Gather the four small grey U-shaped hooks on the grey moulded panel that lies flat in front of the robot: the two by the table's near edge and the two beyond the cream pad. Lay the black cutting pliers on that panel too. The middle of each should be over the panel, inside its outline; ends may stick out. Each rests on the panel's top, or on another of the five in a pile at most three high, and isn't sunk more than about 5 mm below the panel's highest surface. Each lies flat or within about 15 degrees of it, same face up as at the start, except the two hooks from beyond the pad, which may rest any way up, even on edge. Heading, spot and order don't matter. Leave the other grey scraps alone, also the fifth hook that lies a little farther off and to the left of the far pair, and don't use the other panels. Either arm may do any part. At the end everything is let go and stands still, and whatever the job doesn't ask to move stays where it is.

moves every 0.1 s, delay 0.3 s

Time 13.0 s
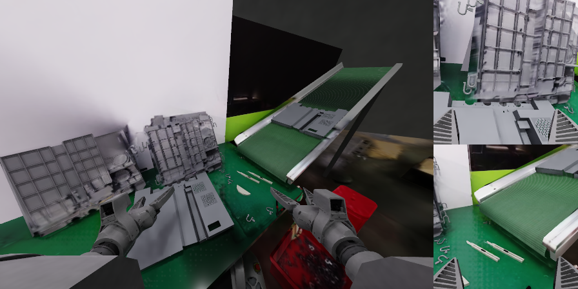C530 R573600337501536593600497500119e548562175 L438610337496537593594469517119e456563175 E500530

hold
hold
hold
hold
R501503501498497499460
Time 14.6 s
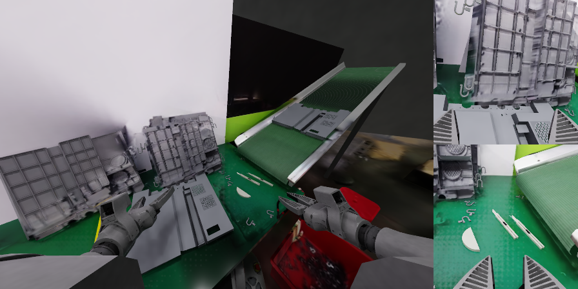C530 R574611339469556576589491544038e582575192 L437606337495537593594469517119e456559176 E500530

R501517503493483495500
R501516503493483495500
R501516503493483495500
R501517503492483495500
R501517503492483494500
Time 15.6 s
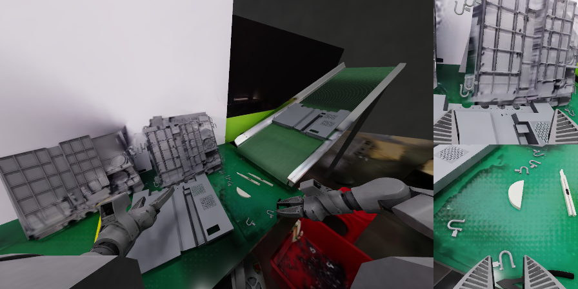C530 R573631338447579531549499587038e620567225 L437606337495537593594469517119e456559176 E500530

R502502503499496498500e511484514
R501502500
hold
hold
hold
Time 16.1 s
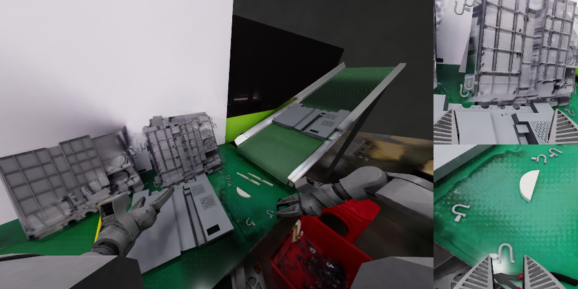C530 R574634339447582522538500592038e625561235 L437606337495537593594469517119e456559176 E500530

hold
R491506503499499501500
R485510506
R486507511
R490504510501499500500
R492504507
R494503507
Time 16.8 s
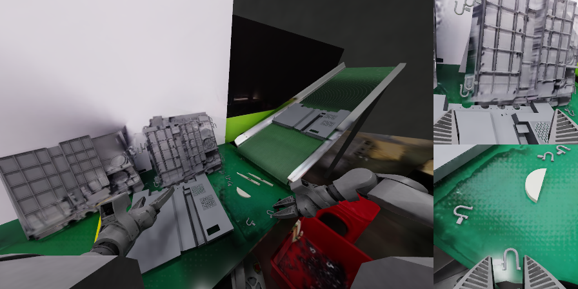C530 R569638340446582520537502593038e626561238 L437606337495537593594469517119e456559176 E500530

R494502506
R496502505e496509503
R497502504e495511501
R498502503
R499502502
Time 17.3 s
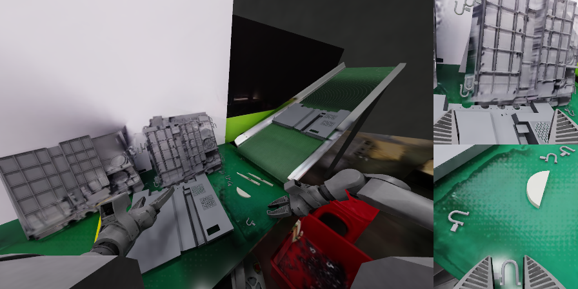C530 R566641342446582519537502593038e626562241 L437606337495537593594469517119e456559176 E500530

R500503501
R501502501
R501501502501500499495
R501502502501500499495
R501501501501500499493
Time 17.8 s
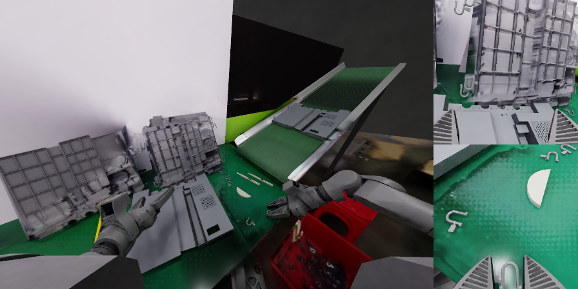C530 R565642342446582519537503593038e624564241 L437606337495537593594469517119e456559176 E500530

R500500500500500500493
R500500500500499500493
R500500500500499500493
R500500500500500500493
R501500500500500500493
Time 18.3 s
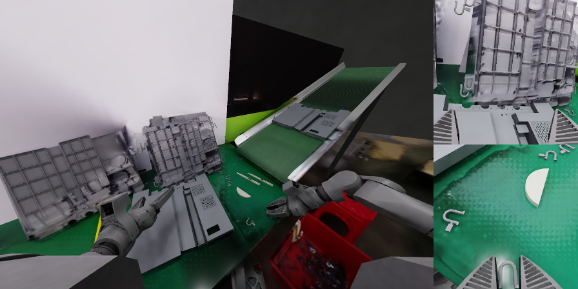C530 R565642342446582520537502593026e624565241 L437606337495537593594469517119e456559176 E500530

R501500500500500500495
R499492501500500500495
R498484501500500500507
R487475502500498500500
R477470502499495500500
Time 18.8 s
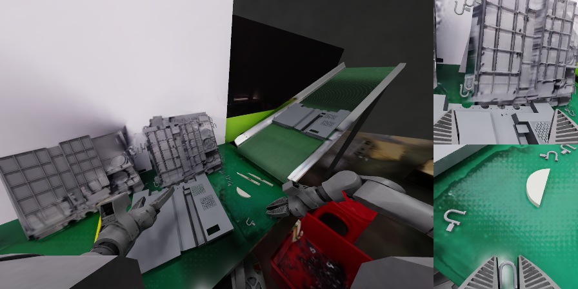C530 R565641343446582520537501593024e625564242 L437606337495537593594469517119e456559176 E500530

R464467509500491500500
R455469513501489500500e501497543
R451472521503489499500e494505550
R446474526504490500500
R445477530505490500500
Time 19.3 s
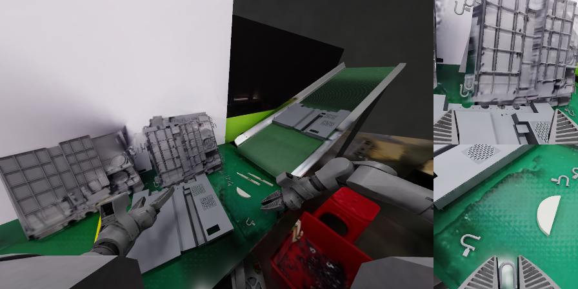C530 R552631342444582511526505596024e625562253 L437606337495537593594469517119e456559176 E500530

R443481529504489501500
R441484527503489502500
R440486526503489501500
R439488523503489501500e466501553
R439489522502489501500e466495550
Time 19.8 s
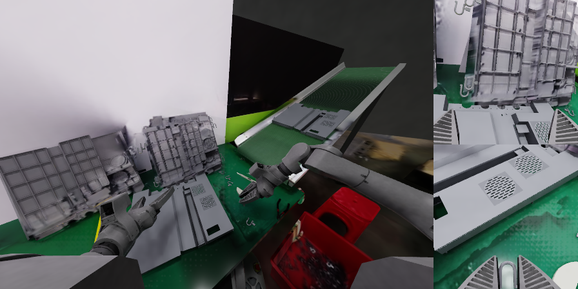C530 R524627349443582501507504600024e615569277 L437606337495537593594469517119e456559176 E500530

R442488524502490501500
R440489522502489502500
R440493518502489502500
R443495516502489501500e458483537
R453499512501491501500e465481531
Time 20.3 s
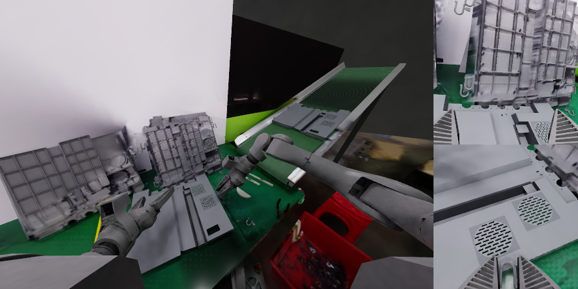C530 R496626357444582491488503599024e596569300 L437606337495537593594469517119e456559176 E500530

R461499516502493501500
R474506510501496501500
R484509504
R494510501e498494505
R497509500e503492505
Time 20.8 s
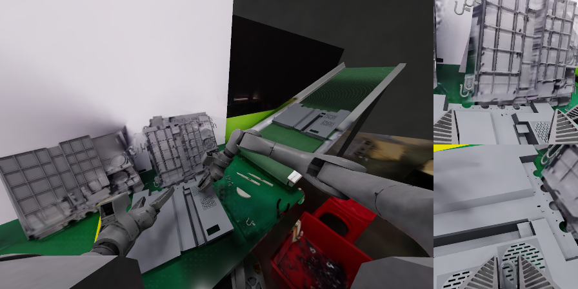C530 R475628363445582484474501597024e580565312 L437606337495537593594469517119e456559176 E500530

R500502504
R500501503
R500502501500500500518
R500502500500500500518
R499501500500500500512e503493504
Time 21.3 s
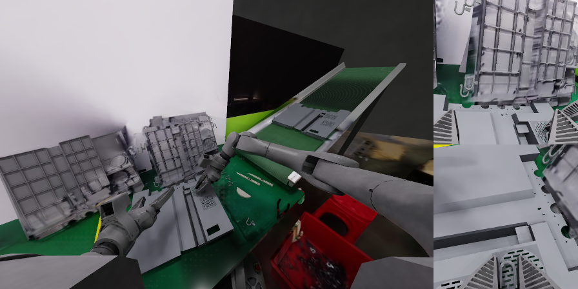C530 R474631363445582484474501597024e579564314 L437606337495537593594469517119e456559176 E500530

Re502493504
R500497504
R500498502
hold
hold
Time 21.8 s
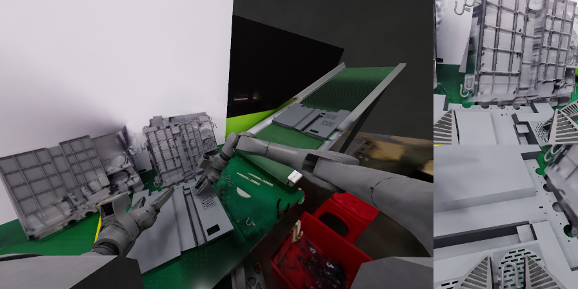C530 R474632363445582484474501597040e579563314 L437606337495537593594469517119e456559176 E500530

hold
hold
hold
hold
hold
R504491499
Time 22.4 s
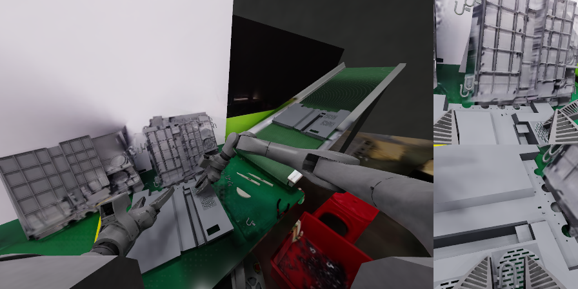C530 R474632363445582484474501597040e580562314 L437606337495537593594469517119e456559176 E500530

R509482498500499499500
R528482493501494497500
R544485490503490496500
R556494489504489495500
R558498488504489495500e539477492
R560500488504488495500e538475491
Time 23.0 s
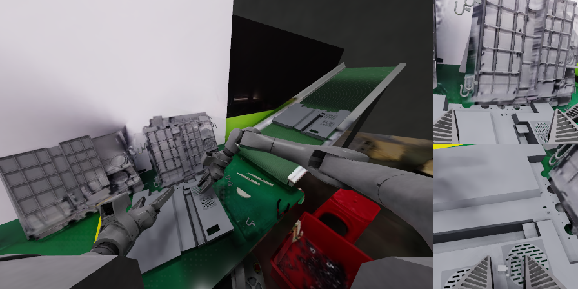C530 R483626360449584481466501594040e587558314 L437606337495537593594469517119e456559176 E500530

R559494492504488495500
R558496490504488494500
R558499487504488494500
R559500486503488495500
R560500487503489495500e528479482
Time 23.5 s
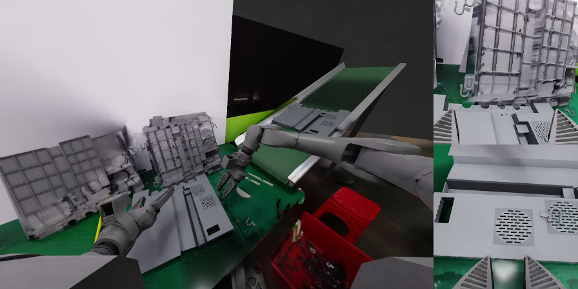C530 R512626353461589476447500585040e604549309 L437606337495537593594469517119e456559176 E500530

R559502488504489495500e527474482
R557499492505488495500
R546508495505489495500
R538517495504491496500
R522520495502493497500
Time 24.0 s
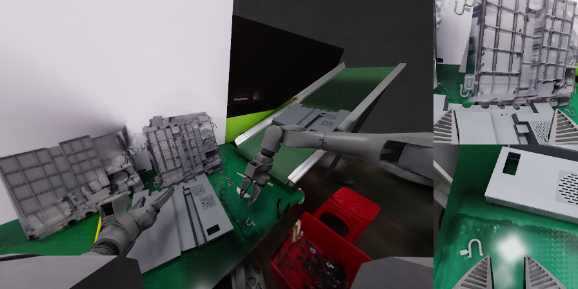C530 R541627344475593474430501572040e615542301 L437606337495537593594469517119e456559176 E500530

R512521496501495498500e500493502
R504513498e499491504
R501497508
R500497505
R500499502
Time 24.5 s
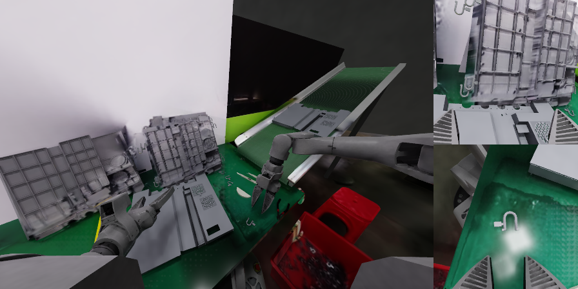C530 R552636341482595474423502564040e619539297 L437606337495537593594469517119e456559176 E500530

R500500502
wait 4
R490502490
R480505479
R481506477499499500500
R485507477e500493502
R485507478e500491503
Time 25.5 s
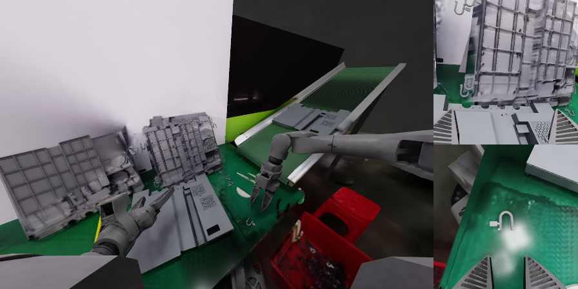C530 R547636340481595476423501564040e619538298 L437606337495537593594469517119e456559176 E500530

R484500486501499500500
R487501487
R493502489
R495505492
R496507493e498492506
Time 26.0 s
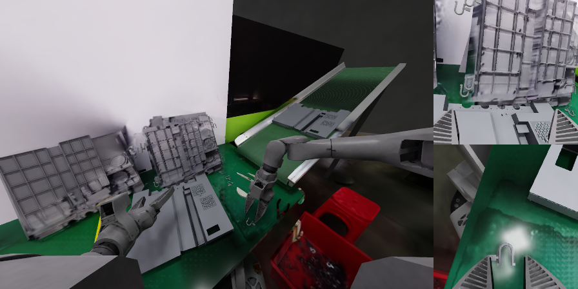C530 R540638331482595475422501562040e619536298 L437606337495537593594469517119e456559176 E500530

R497508492e497491506
R496501498
R496502496
R498504495
R500506496
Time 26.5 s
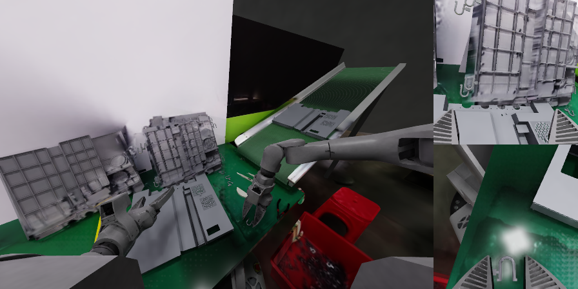C530 R538641328482595476422501562040e619534299 L437606337495537593594469517119e456559176 E500530

R501506496e497494505
R502506497e497492505
R500500502500499500495
R500500500499500500495
R500501498499500500493
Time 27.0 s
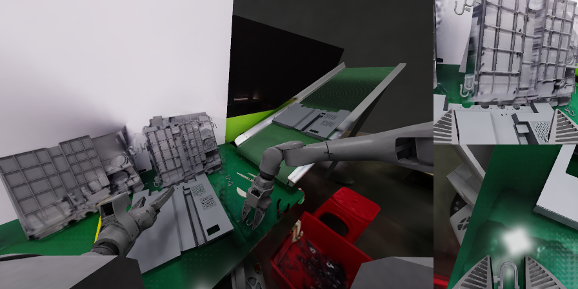C530 R538643327482595475422502562040e618533300 L437606337495537593594469517119e456559176 E500530

R500501497499500499493
R501501497499500499493
R501501497499500500493
R501500497500500500493
R501500498500500500493
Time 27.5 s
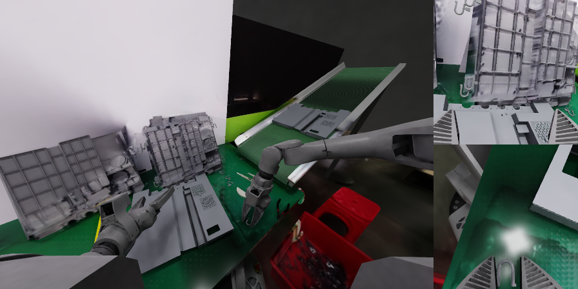C530 R537643328482595475421502562028e618532301 L437606337495537593594469517119e456559176 E500530

R500500500500500500493
R500500501500500500495
R500500500500500500495
R500500500500500500507
R499492500
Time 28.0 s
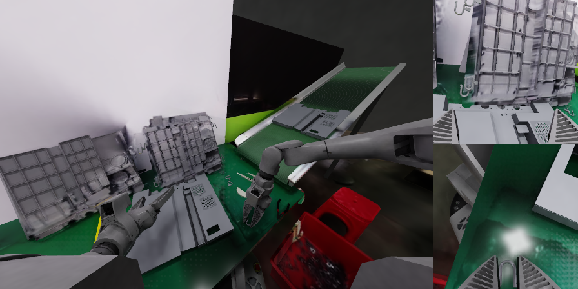C530 R537643327482595475422502562024e618532301 L437606337495537593594469517119e456559176 E500530

R497484500
R487473503500504500500
R477465506501508500500
R463466508501512500500
R452470509501515500500
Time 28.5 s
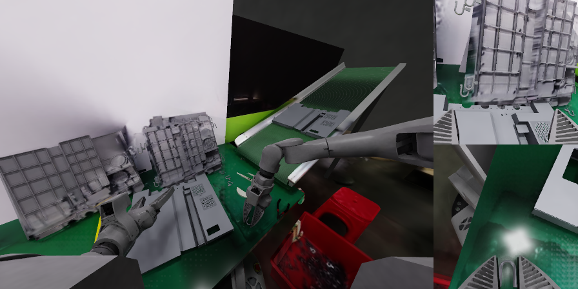C530 R536637327482595474423503564024e617530302 L437606337495537593594469517119e456559176 E500530

R447482510501516500500
R446491509500515499500
R455503505500512499500
R463511504500510499500
R476515501499506500500
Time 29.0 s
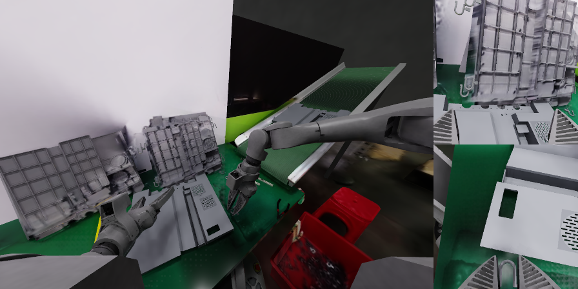C530 R512625332476595481442502581024e609526310 L437606338495537593594469517119e456559176 E500530

R486516500
R494512500
R497509500
R499507500
R499506500
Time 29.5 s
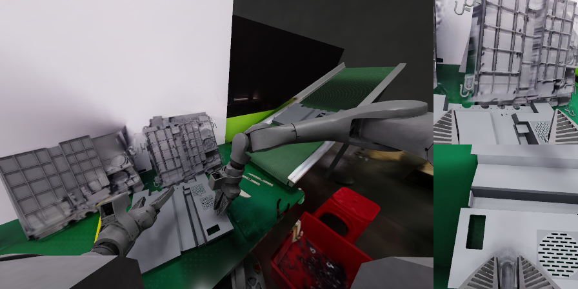C530 R501630333474595483450502586024e600530317 L437606338495537593594469517119e456559176 E500530

R499504500500500500518
R500503500500500500518
R500502500501500500512
hold
hold
